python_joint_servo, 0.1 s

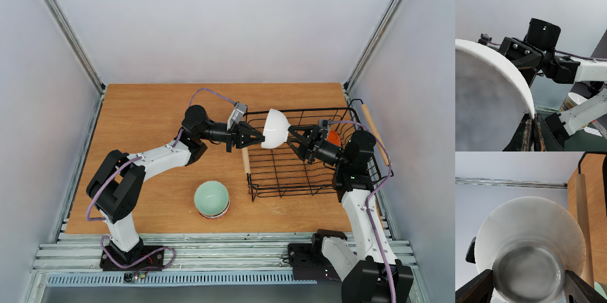R joints -7 53 36 10 -64 81, 279 -189 296, 56 83 -5, 0 -6 -100, 53. L joints -38 104 67 52 65 -36, 260 -101 314, -25 -96 11, -88 27 39, 3. Camera -151 2 941, 51 -1 -86, -1 -100 1
right.servo_j([-0.127, 0.919, 0.627, 0.171, -1.114, 1.419])
right.gripper.move(0.053)
left.servo_j([-0.669, 1.809, 1.172, 0.900, 1.130, -0.635])
left.gripper.move(0.003)

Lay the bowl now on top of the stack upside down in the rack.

right.servo_j([-0.128, 0.916, 0.629, 0.155, -1.114, 1.416])
right.gripper.move(0.047)
left.servo_j([-0.671, 1.810, 1.177, 0.899, 1.129, -0.633])
left.gripper.move(0.028)
